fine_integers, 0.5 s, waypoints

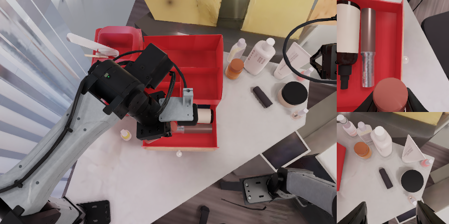R 269 -355 321, 50 -2 -87, -1 -100 2, 49. L 184 8 222, -22 -39 -89, -98 11 19, 25. Camera 57 23 798, 28 -4 -96, -14 -99 0
26909,-35496,32093,30176,-148,8038,4863,18405,750,22185,18368,-19676,2000,2514

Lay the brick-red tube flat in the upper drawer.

26914,-35509,32085,30173,-132,8032,4819,18589,-591,21177,18267,-20381,1351,1970
